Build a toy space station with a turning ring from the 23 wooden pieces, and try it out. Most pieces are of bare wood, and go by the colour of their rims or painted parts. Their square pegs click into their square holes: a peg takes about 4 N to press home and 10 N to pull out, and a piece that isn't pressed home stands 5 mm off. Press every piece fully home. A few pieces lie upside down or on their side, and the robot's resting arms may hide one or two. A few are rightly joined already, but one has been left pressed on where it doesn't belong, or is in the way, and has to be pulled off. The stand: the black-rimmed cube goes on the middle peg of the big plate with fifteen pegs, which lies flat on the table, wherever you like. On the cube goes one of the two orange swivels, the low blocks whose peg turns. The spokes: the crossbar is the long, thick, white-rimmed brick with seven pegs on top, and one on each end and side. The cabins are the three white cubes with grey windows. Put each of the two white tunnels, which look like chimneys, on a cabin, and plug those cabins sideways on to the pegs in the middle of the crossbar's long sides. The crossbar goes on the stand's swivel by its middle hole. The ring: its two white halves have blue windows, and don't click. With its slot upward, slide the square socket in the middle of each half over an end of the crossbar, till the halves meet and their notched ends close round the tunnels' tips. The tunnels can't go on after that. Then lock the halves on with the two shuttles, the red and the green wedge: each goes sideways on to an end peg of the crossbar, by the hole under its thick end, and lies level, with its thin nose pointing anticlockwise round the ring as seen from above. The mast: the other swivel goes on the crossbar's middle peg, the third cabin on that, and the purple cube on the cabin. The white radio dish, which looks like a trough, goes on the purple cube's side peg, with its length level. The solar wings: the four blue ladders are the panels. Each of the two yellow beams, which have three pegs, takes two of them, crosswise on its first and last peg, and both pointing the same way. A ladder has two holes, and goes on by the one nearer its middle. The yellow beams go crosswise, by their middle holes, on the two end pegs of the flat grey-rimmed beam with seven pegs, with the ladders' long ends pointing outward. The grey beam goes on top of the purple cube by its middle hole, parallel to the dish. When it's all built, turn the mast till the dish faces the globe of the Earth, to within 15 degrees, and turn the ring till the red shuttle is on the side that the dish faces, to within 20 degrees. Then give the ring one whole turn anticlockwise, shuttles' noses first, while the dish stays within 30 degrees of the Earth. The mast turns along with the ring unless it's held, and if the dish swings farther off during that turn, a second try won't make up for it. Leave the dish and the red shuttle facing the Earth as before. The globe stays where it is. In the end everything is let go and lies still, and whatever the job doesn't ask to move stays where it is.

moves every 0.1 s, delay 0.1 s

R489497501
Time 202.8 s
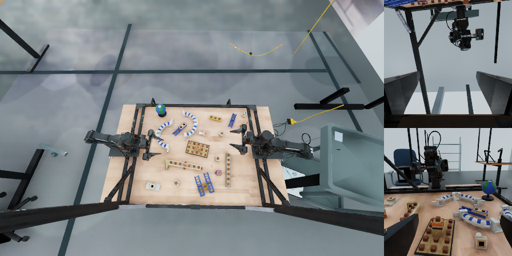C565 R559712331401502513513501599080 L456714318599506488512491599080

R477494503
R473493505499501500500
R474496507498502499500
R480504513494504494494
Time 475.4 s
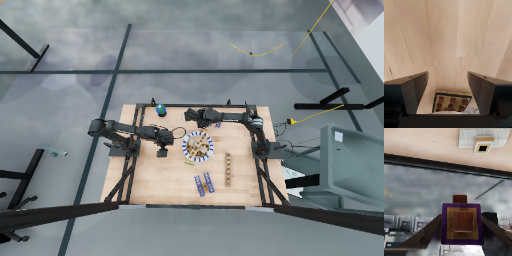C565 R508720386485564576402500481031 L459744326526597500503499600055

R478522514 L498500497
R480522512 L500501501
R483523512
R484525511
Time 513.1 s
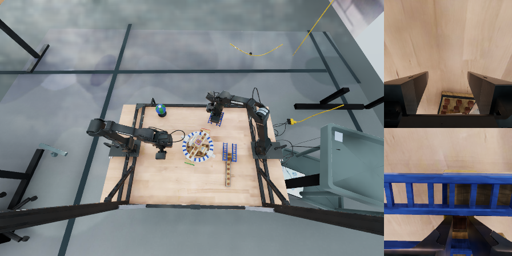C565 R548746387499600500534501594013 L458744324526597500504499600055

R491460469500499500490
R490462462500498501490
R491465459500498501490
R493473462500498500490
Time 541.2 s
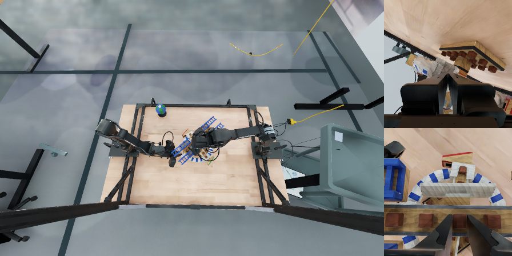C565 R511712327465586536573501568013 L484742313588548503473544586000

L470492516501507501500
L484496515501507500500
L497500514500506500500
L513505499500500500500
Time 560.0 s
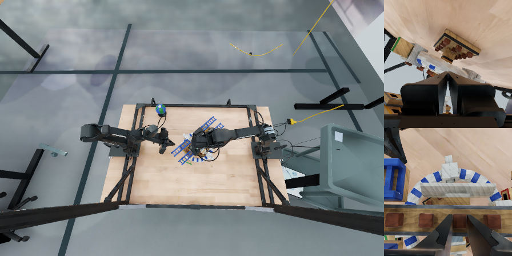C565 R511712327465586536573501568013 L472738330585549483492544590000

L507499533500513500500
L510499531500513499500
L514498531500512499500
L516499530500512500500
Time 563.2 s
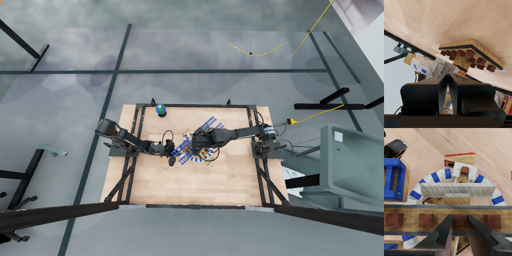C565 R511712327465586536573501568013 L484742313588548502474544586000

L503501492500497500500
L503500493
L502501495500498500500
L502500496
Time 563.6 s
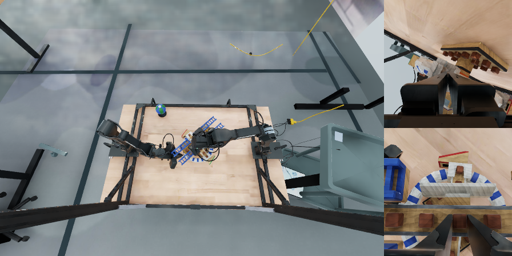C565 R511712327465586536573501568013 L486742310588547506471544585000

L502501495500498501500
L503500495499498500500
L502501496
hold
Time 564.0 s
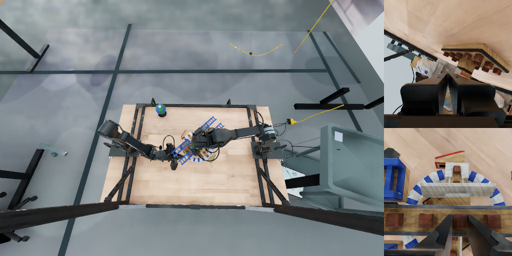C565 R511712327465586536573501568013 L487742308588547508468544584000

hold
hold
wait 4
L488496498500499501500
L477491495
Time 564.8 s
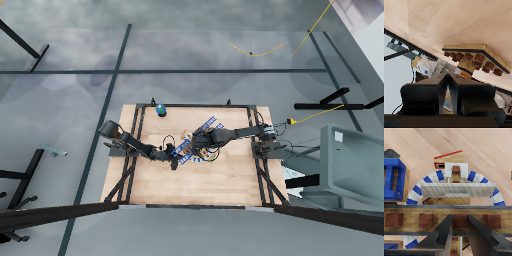C565 R511712327465586536573501568013 L486742308588547508468545584000

L471489494
L471489495
R499501501500500500507 L480484507499501503500
L488480520497501505500
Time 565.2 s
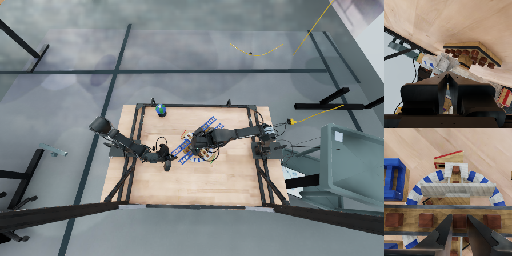C565 R511712327465586536573501568013 L476737307587548509467544584000

L493478525496501505500
R500501500500500500524 L487479522496502504500
R500501500500500500524 L481479521495502504500
R500500500500500500516 L480481520495502504500
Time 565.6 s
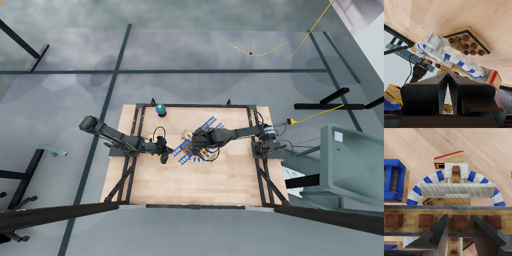C565 R511712327465586536573501568028 L471728316584554505465547581000

R502492499 L476483517495502504500
R503486497 L472483513495502502500
R503483496 L470485511495502502500
R504480496 L483491507497501501500
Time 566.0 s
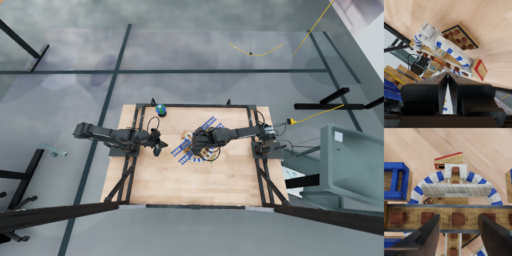C565 R511708326465586536573501568036 L462721322582558499465551578000

R505477495 L495497502
R513474498498499501500
R521473501495498502500
R523474504494498503500
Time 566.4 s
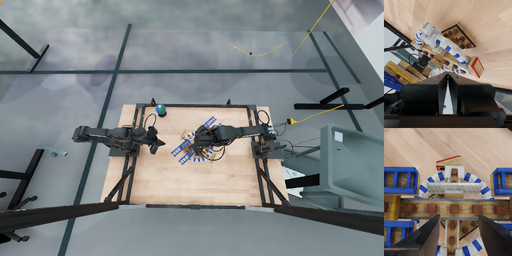C565 R515699325464587534573503568036 L459719323581558497466553578000

R526477502494497503500
R529480502494496503500
R529483502494496503500
R531485501494496504500
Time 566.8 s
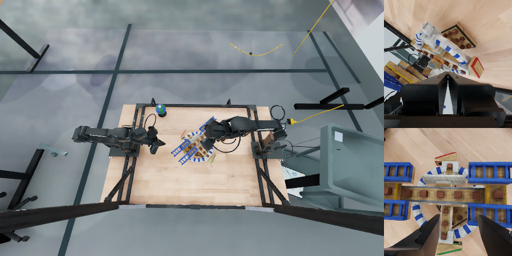C565 R525690326459588525570512571036 L459720323581558497465552578000

R534488500494496504500
R533490499494496504500
R533495498494496505500
R534501497494495505500
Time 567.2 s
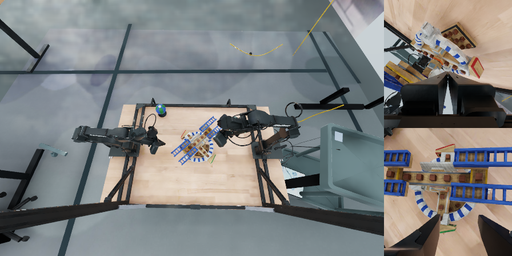C565 R538685326453587515565522573036 L459720323581558497465552578000

R531503497494495505500
R519501498497497503500
R514505498498498502500
R513509497498498503500
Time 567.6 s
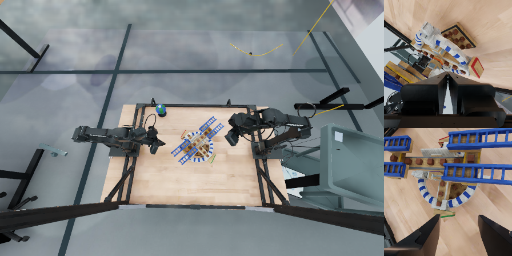C565 R549685325447585507560531574036 L459720323581558497465552578000

R513509498498498503500
R510508498498498502500
R508506499
R507505498499499501500
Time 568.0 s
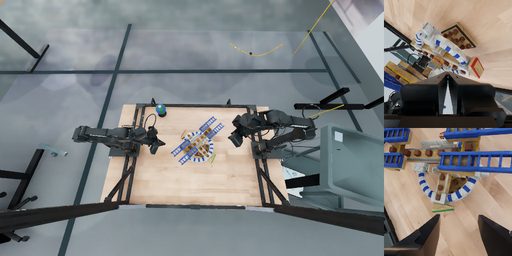C565 R553688324445583503557535575036 L459720323581558497465552578000

R506503499
R505503499499499501500
R504503499
R504503499499499501500
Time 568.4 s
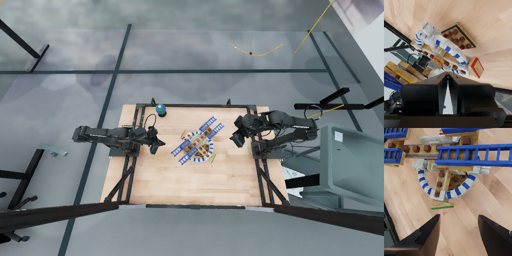C565 R556689323444582502556536575036 L459720323581558497465552578000

R504503499
R503502500
hold
hold
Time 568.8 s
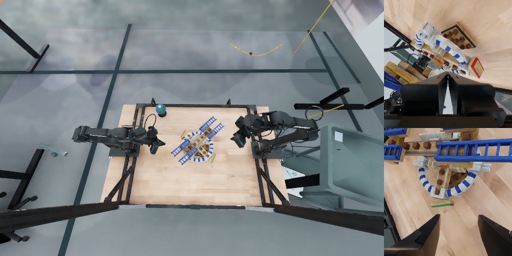C565 R557690323443582501555537575036 L459720323581558497465552578000

hold
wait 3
R500500500500499501540 L500500500500500500540
R500500500500500501540 L500500500500500500540
R500500500500500500531 L500500500500501500540
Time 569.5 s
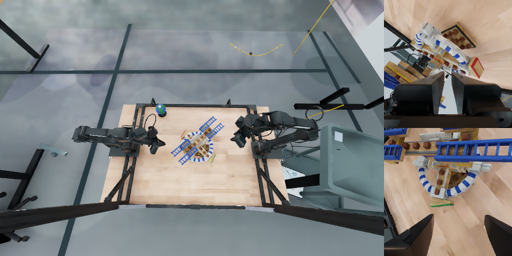C565 R557690323442582501554537575059 L459720323581558497465552578019

R500500500500500500511 L500501500500500500540
L500500500500500500538
L500500499500500500524
L500500500500500500509
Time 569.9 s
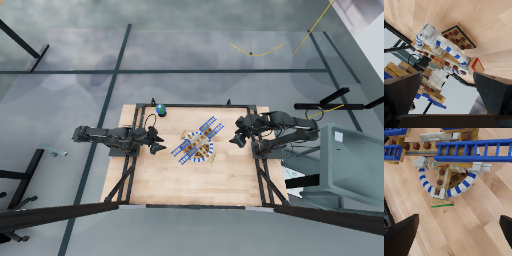C565 R557690323442582501555538575079 L459720323581558497466552578075

hold
hold
hold
hold
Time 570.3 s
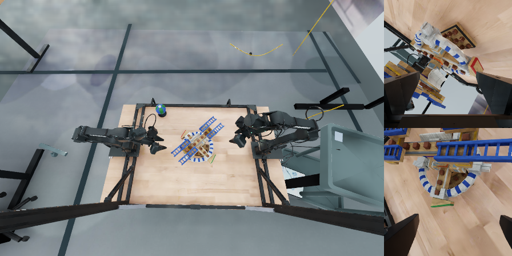C565 R557690323442582501555538575079 L459720323581558497465552578080

hold
hold
hold
hold
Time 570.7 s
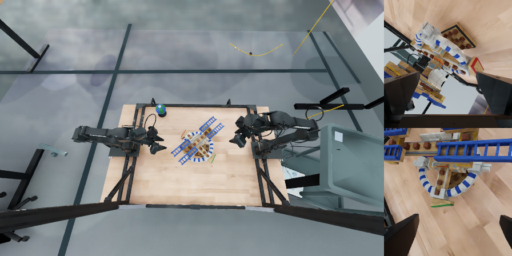C565 R557690323442582501554538575079 L459720323581558497466552578080

hold
hold
hold
hold
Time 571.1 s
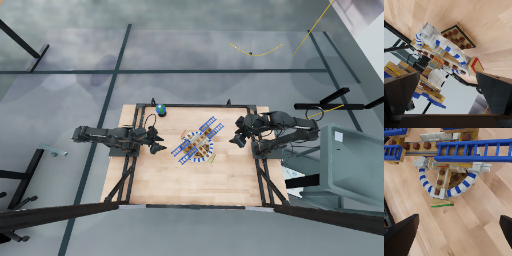C565 R557690323442582501554538575079 L459720323581558497466552578080

hold
hold
hold
hold
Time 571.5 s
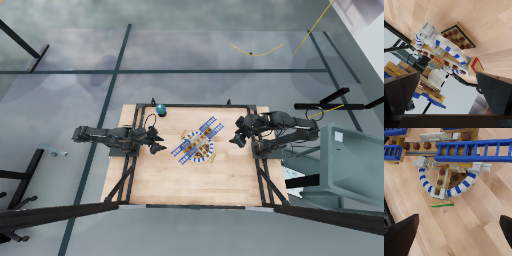C565 R557690323442582501554538575079 L459720323581558497466552578080

done
